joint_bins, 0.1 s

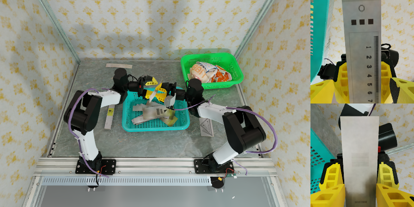R joints 24 93 44 46 -56 -71, 319 -13 218, 18 98 -3, 37 -4 93, 34. L joints -17 112 61 48 76 -110, 350 -1 203, -11 -99 -1, 36 -5 93, 59. Camera -112 3 855, 50 -1 -87, 0 -100 0

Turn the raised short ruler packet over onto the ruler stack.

128 128 128 128 127 129 79 127 128 128 128 127 128 160
